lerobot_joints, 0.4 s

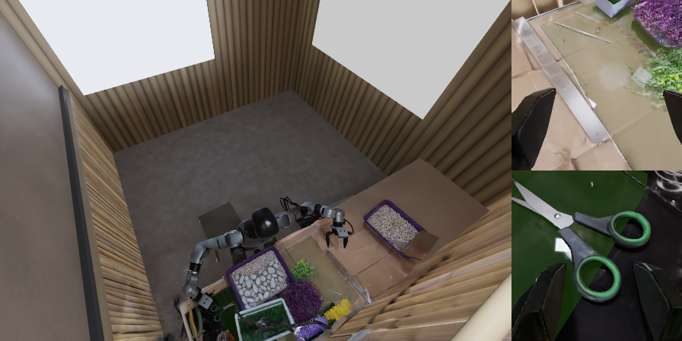R joints 6 -63 -18 23 35 -1 68, 224 -344 14, 61 47 -63, 61 -79 0, 48. L joints 18 79 72 3 -28 58 -84, 214 362 171, 71 -36 -61, -41 -91 5, 82. Camera 456 -201 1433, -55 22 -80, 38 93 0
{"right_j1.pos": 6.5, "right_j2.pos": -63.3, "right_j3.pos": -17.7, "right_j4.pos": 22.8, "right_j5.pos": 35.1, "right_j6.pos": -1.2, "right_j7.pos": 67.9, "right_grip.pos": 59, "left_j1.pos": 18.0, "left_j2.pos": 78.5, "left_j3.pos": 71.9, "left_j4.pos": 2.9, "left_j5.pos": -27.6, "left_j6.pos": 57.9, "left_j7.pos": -83.6, "left_grip.pos": 100}

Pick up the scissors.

{"right_j1.pos": 6.4, "right_j2.pos": -63.0, "right_j3.pos": -17.3, "right_j4.pos": 23.0, "right_j5.pos": 34.7, "right_j6.pos": -1.4, "right_j7.pos": 68.0, "right_grip.pos": 25, "left_j1.pos": 18.0, "left_j2.pos": 78.5, "left_j3.pos": 71.9, "left_j4.pos": 2.9, "left_j5.pos": -27.6, "left_j6.pos": 57.9, "left_j7.pos": -83.6, "left_grip.pos": 51}
